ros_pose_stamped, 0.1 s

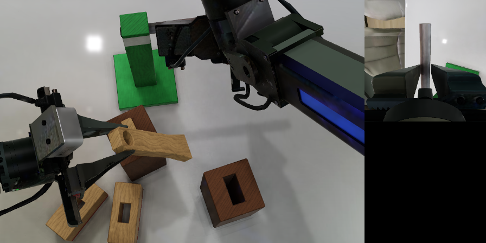R 537 -110 202, 64 -3 -77, -77 3 -64, 16. L 364 60 260, 12 -96 -27, 99 13 -1, 30. Camera 216 11 802, 28 -5 -96, -18 -98 0
right_pose: {position: {x: 0.5367, y: -0.1099, z: 0.2019}, orientation: {x: -0.652, y: 0.679, z: -0.245, w: 0.233}}
right_gripper: {position: 0.0158}
left_pose: {position: {x: 0.3641, y: 0.0599, z: 0.2604}, orientation: {x: 0.524, y: 0.600, z: -0.403, w: 0.451}}
left_gripper: {position: 0.0302}

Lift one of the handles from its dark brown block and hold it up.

right_pose: {position: {x: 0.5376, y: -0.0756, z: 0.2019}, orientation: {x: -0.649, y: 0.682, z: -0.245, w: 0.231}}
right_gripper: {position: 0.0000}
left_pose: {position: {x: 0.3640, y: 0.0601, z: 0.2606}, orientation: {x: 0.523, y: 0.600, z: -0.403, w: 0.451}}
left_gripper: {position: 0.0000}
